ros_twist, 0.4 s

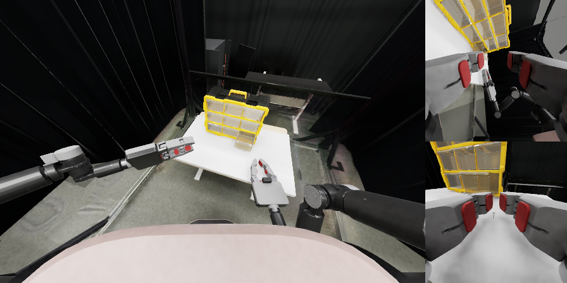R 478 -286 44, 100 -1 -9, -1 -100 0, 23. L 459 99 228, 44 -90 -9, -24 -21 95, 61. Base. Camera 78 -1 681, 66 -1 -75, -1 -100 0

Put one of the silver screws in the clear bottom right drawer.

right_twist: {linear: {x: 0.016, y: 0.004, z: -0.015}, angular: {x: 0.00, y: 0.00, z: 0.00}}
right_gripper: {position: 0.022}
left_twist: {linear: {x: 0.000, y: 0.000, z: 0.000}, angular: {x: 0.00, y: 0.00, z: 0.00}}
left_gripper: {position: 0.060}
cmd_vel: {linear: {x: 0.000, y: 0.000}, angular: {z: 0.000}}
